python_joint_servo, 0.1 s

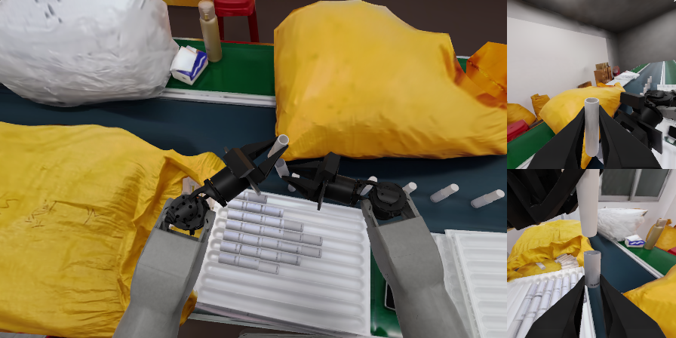R joints -6 -1 15 95 5 -15 55, 575 85 200, 37 92 -15, 93 -37 0, 23. L joints 1 28 -9 -108 25 -2 36, 579 116 322, 58 -79 18, -77 -61 -19, 20. Camera 315 157 767, 43 2 -90, 1 -100 -1
right.servo_j([-0.107, -0.017, 0.259, 1.655, 0.088, -0.270, 0.961])
right.gripper.move(0.023)
left.servo_j([0.018, 0.488, -0.163, -1.884, 0.438, -0.038, 0.622])
left.gripper.move(0.020)

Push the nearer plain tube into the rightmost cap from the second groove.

right.servo_j([-0.108, -0.018, 0.261, 1.657, 0.088, -0.270, 0.958])
right.gripper.move(0.000)
left.servo_j([0.017, 0.483, -0.166, -1.880, 0.432, -0.050, 0.620])
left.gripper.move(0.000)
